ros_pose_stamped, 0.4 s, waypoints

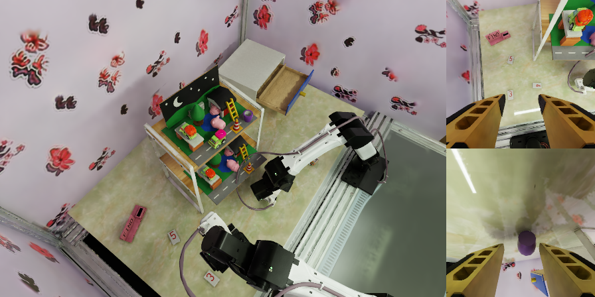R 234 -63 28, 19 -47 -86, 98 14 14, 51. L 240 315 251, 56 -10 -82, -17 -98 0, 52. Camera 119 448 1024, 31 -42 -86, -81 -59 0
right_pose: {position: {x: 0.2343, y: -0.0626, z: 0.0276}, orientation: {x: 0.643, y: 0.718, z: -0.117, w: 0.238}}
right_gripper: {position: 0.0507}
left_pose: {position: {x: 0.2402, y: 0.3149, z: 0.2508}, orientation: {x: 0.950, y: -0.082, z: 0.299, w: 0.028}}
left_gripper: {position: 0.0519}

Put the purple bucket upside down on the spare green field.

right_pose: {position: {x: 0.2412, y: -0.0583, z: 0.0195}, orientation: {x: 0.643, y: 0.718, z: -0.103, w: 0.246}}
right_gripper: {position: 0.0518}
left_pose: {position: {x: 0.2401, y: 0.3149, z: 0.2507}, orientation: {x: 0.950, y: -0.083, z: 0.299, w: 0.028}}
left_gripper: {position: 0.0520}
